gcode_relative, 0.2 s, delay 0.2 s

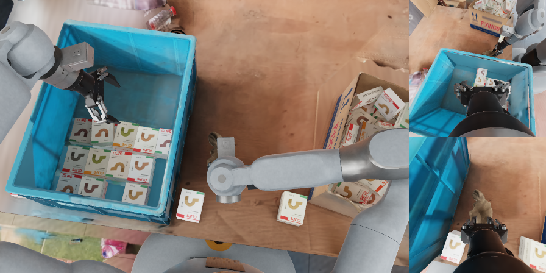R 389 13 76, 33 4 -94, 15 -99 1, 38. L 459 295 314, 8 -39 -92, -98 -19 0, 102. Camera 82 34 1177, 34 4 -94, 11 -99 0

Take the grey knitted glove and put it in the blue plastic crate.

T1 G91 G1 X5.0 Y-4.2 Z9.0 A0.0 B-0.1 C2.6 S0.0
T2 G91 G1 X2.2 Y-10.0 Z0.7 A0.0 B0.0 C-0.7 S101.8
